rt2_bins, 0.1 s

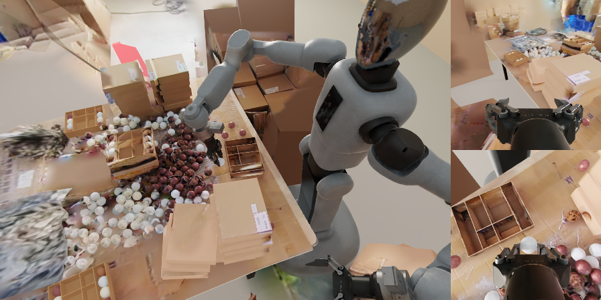R 432 -139 92, -28 14 -95, 46 89 0, 37. L 297 462 334, 75 -29 -59, -37 -93 -2, 102. Camera 528 584 1138, -10 -60 -80, -99 17 -1

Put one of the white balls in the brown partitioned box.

0 119 126 127 128 130 101 179 128 128 128 128 128 128 0
